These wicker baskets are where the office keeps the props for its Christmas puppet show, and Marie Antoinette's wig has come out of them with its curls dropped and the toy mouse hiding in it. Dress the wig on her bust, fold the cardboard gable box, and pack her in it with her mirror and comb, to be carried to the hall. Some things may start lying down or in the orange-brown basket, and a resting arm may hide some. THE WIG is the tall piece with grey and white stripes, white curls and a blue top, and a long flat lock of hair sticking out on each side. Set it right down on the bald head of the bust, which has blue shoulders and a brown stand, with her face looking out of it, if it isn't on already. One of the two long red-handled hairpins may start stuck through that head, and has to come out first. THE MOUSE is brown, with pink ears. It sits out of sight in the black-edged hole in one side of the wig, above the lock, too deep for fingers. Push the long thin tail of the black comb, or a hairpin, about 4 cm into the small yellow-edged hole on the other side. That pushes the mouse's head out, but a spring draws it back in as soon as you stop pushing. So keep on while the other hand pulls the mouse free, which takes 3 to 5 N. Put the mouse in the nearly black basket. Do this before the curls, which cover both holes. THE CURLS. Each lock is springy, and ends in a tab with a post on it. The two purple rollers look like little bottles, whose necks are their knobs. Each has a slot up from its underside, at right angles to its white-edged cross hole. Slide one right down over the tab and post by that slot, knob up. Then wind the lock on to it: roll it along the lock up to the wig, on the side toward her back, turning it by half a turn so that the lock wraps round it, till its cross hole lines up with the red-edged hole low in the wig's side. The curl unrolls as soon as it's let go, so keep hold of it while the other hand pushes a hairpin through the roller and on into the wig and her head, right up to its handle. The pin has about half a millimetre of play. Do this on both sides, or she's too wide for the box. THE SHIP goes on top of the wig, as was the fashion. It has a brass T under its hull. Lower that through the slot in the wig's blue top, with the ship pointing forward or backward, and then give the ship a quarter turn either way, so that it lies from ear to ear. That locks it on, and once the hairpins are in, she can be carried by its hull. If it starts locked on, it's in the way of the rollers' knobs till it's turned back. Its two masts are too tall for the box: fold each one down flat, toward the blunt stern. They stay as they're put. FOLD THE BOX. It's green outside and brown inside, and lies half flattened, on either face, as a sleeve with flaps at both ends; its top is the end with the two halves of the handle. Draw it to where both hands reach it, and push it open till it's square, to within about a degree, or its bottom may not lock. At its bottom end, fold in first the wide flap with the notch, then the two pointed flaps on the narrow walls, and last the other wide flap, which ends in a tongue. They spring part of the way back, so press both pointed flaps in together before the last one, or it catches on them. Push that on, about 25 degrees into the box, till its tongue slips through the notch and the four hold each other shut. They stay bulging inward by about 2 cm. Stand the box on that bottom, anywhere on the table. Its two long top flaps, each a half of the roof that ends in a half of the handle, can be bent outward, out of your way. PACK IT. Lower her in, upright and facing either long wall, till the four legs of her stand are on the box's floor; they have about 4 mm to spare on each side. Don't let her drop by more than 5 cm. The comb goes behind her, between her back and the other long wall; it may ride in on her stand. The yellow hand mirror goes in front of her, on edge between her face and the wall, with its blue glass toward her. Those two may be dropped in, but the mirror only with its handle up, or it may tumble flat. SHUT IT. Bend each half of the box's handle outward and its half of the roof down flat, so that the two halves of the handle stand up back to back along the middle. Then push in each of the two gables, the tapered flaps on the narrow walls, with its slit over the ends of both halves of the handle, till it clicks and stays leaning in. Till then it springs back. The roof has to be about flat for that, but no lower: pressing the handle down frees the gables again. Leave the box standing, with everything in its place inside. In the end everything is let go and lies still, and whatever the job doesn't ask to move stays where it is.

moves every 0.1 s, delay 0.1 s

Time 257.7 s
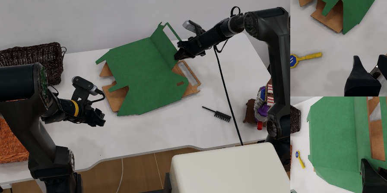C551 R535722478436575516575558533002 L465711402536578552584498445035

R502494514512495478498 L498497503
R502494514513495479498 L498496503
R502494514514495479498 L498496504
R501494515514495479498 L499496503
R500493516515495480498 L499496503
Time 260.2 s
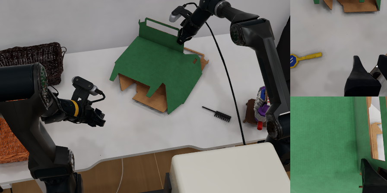C551 R540720499462591516550505586002 L465711401536578552584499445035

R504502505 L498496504
R504503505 L498496504
R504502505 L498496504
R503502505 L498496504
R504503505 L498496503
R504502505 L498496503
R504503505 L499496503
R504503505 L499496504
R504502505 L499496504
R504503505 L498496504
R503502505 L498496504
R504502505 L498496504
R504503505 L498496504
R503503505 L498496504
R504502505 L499497503
R504502505 L499497503
R504503505 L499498502
R504503505 L499498502
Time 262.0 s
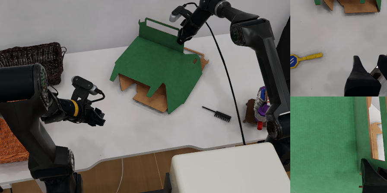C551 R540720499462591516550506587002 L465711402535577553584499446035

R503502505 L500499502
R504502505 L500499502
R504503505
R504503505
R503503505 L507503506502499499500
R504502505 L513508510503499499500
R504503505 L520513513503499498500
R504503505 L522516514503499498500
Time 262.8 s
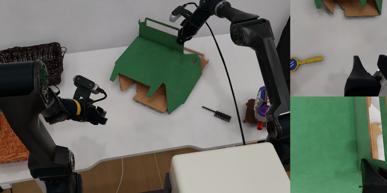C551 R540720499462591516550506587002 L467712404536575555584499446035

R504503505 L526519516504499498500
R504502505 L530521520505499498500
R504503505 L522515517504499499500
R504502505 L523514521505499498500
R504502505 L527516522505500497500
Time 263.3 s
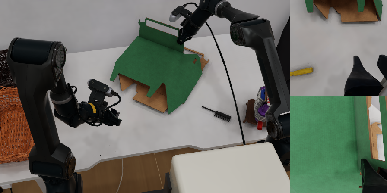C551 R540720499462591516550506587002 L477720410537573558585499448035

R504503505 L530517522506500497500
R504503505 L531518524507499497506
R504503505 L533519524507499497506
R504503505 L535520525506499497500
R504503505 L525513518505500498500
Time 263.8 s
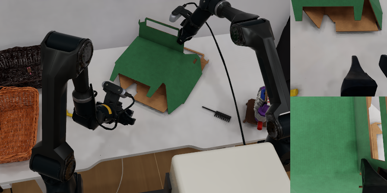C551 R540720499462591516550506587002 L488728418539567563586499448040

R503502505 L524513517505500498500
R503502505 L527516518505500498500
R503501504 L532519521505500497500
R503501504 L526514517504500497500
R503501504 L522512514504500498500
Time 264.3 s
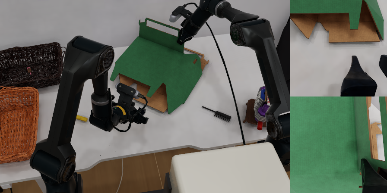C551 R540720499462591516550506587002 L499735425541562567586500448040

R503501504 L520511512503500498500
R503501504 L520510511503500498500
R503501504 L517509510503500498500
R502501504 L515507508
R502501504 L512506507
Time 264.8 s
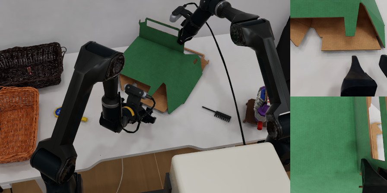C551 R540721499462591516550506586002 L505739429542559569586500449040

R501501503 L511505506501500499500
R501501503 L511505505501500499500
R501500503 L511506504
R500500503 L511506503501500499500
R500501503 L508505502
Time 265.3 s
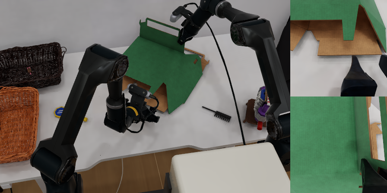C551 R541721499462591516550506586002 L508741432542557571586500449040

R500500503 L506504501
R500500503 L504501501
R501500503 L504500501
R501500503 L504500501
R501501503 L504500501
R500500503 L504500501
R500500503 L504500500
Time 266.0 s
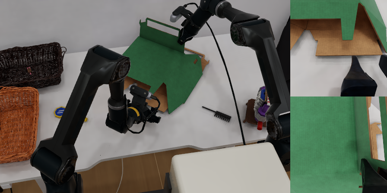C551 R541721500462591516550506586002 L509742432542557571586500449040

R500500503 L503500500
R500500503
R500500503
R500500503
R500500503
R500500503
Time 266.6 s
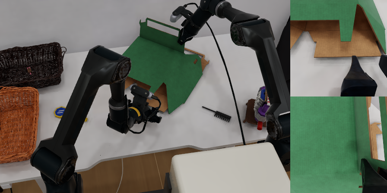C551 R541721500462591516550506586002 L510742432542556571586500449040

R500500503
hold
hold
hold
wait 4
L506503506501500499484
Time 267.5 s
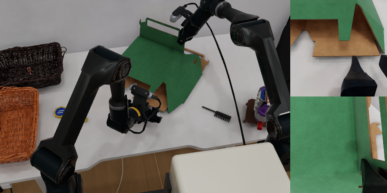C551 R541721500462591517550505586002 L510742432542556571586500449040

L512505513502500499484
L517507518502500499474
L518508520502500499482
L513511514501500500484
L508514509500500501493
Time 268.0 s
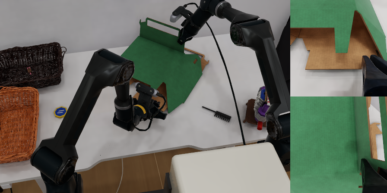C551 R541721500462591517550505586002 L516744439543553573586499449003

L503516503
L501517501
L498517497498501502500
L497515495498501502500
L496513494497501502500
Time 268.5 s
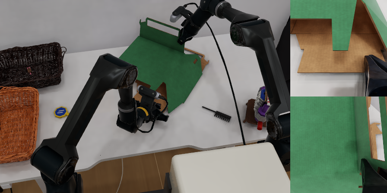C551 R541721500462591517550505586002 L517750440543554572586499450000

L495511495497501502500
L496509495498501502500
L494511494497500503500
L493514493496500503500
L493516491495501504500
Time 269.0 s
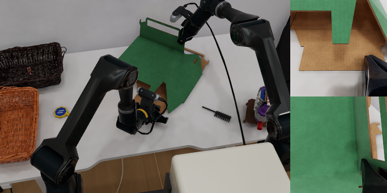C551 R541721500462591517550505586002 L516751439542555572586499450000

L493517490495501504500
L493517490495501504500
L493516491495501504500
L493516490495501504500
L493516490495501504500
L493516491495501504500
L493516490495501504500
L493516490495501504500
L493516490495501504500
L493516491495501504500
L493516490495501504500
L493516491495501504500
R510500497493500504498 L493516491495500504500
R519501494486500508498 L493515491495500504500
R526496490485500509498 L493515491495501504500
R527492486488499507498 L493516491495501504500
R525489482494497503498 L492516490495501504500
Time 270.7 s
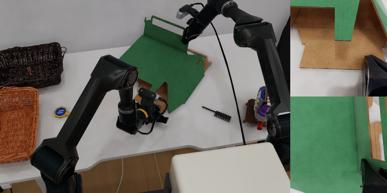C551 R546721500456589509553518583002 L517751439543554572586499450000

R523486480498495500498 L492516490495500504500
R522485477503494497498 L492516490495500504500
R521488477507494494498 L492516490494500504500
R514494481506494495498 L492516490494501504500
R512498483507494495498 L492516490494501504500
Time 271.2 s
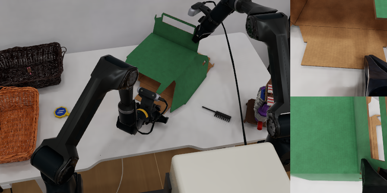C551 R555714495456589511555517582002 L517751439543554572586499449000

R513500484506494494498 L492516490495501504500
R513500483506493494498 L491516490495500504500
R510501486504493495498 L491516490494500504500
R509502487504493495498 L491517490494500504500
R509503487503493495498 L492517490494501504500
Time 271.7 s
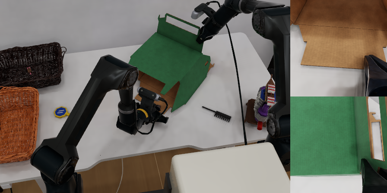C551 R558713492460590518556509582002 L517751439543554572586499449000

R509504487503493495498 L492517490494500504500
R510504487503494495498 L491517490494500504500
R511505487504493495498 L491517490494500504500
R511505487503493495498 L492517489494501504500
R508505489502493495498 L491517490494501504500
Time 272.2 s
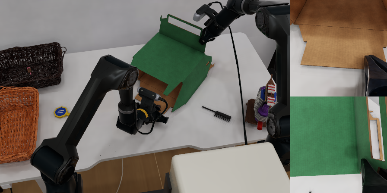C551 R560712489462590522556503583002 L517751439543554573586499449000

R506506491501493496498 L491517490494500505500
R505506492500493496498 L491517490494500505500
R505506492500493496498 L491517490494500504500
R505506492500494497498 L492516490494500504500
R505506492500494497498 L492516490494500504500
R505506493500493496498 L491517490494500504500
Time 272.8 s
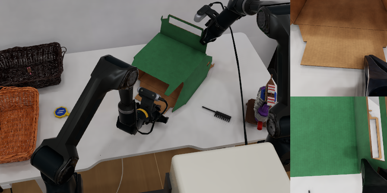C551 R561712489463590523556502583002 L517751439543554572586499449000

R504506493500493497498 L491516490494500504500
R504506493500494497498 L492516490494500504500
R505506493500493497498 L491517490494500504500
R505506493500493497498 L492516490494500504500
R504506493500493496498 L492516490494500504500
R504506493500494496498 L492517490494501504500
R504506493500494497498 L491517490494500504500
R504506493500494497498 L491516490494500504500
R504506493500494497498 L491516490494500504500
R504507493500494497498 L491517490494500504500
R504507493500494497498 L491517490494500504500
R504506493500494496498 L491517490494500504500
R504506493500494496498 L491517490494500504500
R504506493500494497498 L491517490494500505500
R504506493500494497498 L492515491495500504500
R504506493500494497498 L492515491495501504500
R504507493500494497498 L492515491495500504500
R504506493500494497498 L492515491495500504500
R506506492500494496498 L492515491495500504500
R508507490500494496498 L492515491495500504500
R510507490500494497498 L492515491495500504500
R511507489499494497498 L492515491495500504500
R512507489499494497498 L492515490495501504500
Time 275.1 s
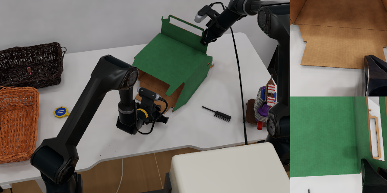C551 R562711488463590524556501583002 L517751439543554572586499449000

R512507489499494497498 L492515491495500504500
R513508489499494497498 L492515491495500504500
R512508489499494497498 L492515491495500504500
R511508490499494497498 L492515490495501504500
R509508491500494496498 L492515490495500504500
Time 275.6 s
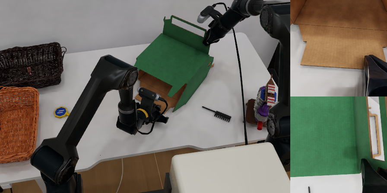C551 R564711487462590523556502583002 L517751439543554572586499449000

R508508492500494496498 L492515491495500504500
R507508492500494497498 L492515491495500504500
R507508492499494497498 L492515491495500504500
R507508492499494497498 L492515491495501504500
R506508493500494496498 L492515491495500504500
